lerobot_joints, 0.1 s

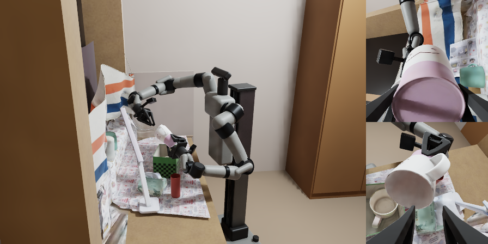R joints -68 44 -59 -88 42 -28 -86, 446 -3 323, -44 70 -56, 65 68 34, 31. L joints 26 27 19 -134 -51 -72 2, 370 87 251, 28 -91 31, 28 -23 -93, 65. Torso joints 560. Base. Camera 836 1590 930, -32 -88 -34, -94 34 0
{"right_j1.pos": -68.4, "right_j2.pos": 43.9, "right_j3.pos": -58.6, "right_j4.pos": -87.9, "right_j5.pos": 41.9, "right_j6.pos": -28.4, "right_j7.pos": -86.2, "right_grip.pos": 35, "left_j1.pos": 25.8, "left_j2.pos": 26.7, "left_j3.pos": 19.4, "left_j4.pos": -134.5, "left_j5.pos": -50.7, "left_j6.pos": -72.2, "left_j7.pos": 2.0, "left_grip.pos": 72, "t1.pos": 560.0, "forward.pos": 0.0, "left.pos": 0.0, "turn_left.pos": 0.0}

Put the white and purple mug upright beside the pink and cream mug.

{"right_j1.pos": -65.8, "right_j2.pos": 45.0, "right_j3.pos": -58.4, "right_j4.pos": -87.9, "right_j5.pos": 46.2, "right_j6.pos": -28.0, "right_j7.pos": -84.9, "right_grip.pos": 36, "left_j1.pos": 27.1, "left_j2.pos": 20.5, "left_j3.pos": 19.6, "left_j4.pos": -135.3, "left_j5.pos": -55.6, "left_j6.pos": -73.9, "left_j7.pos": 3.3, "left_grip.pos": 28, "t1.pos": 560.0, "forward.pos": 0.0, "left.pos": 0.0, "turn_left.pos": 0.0}
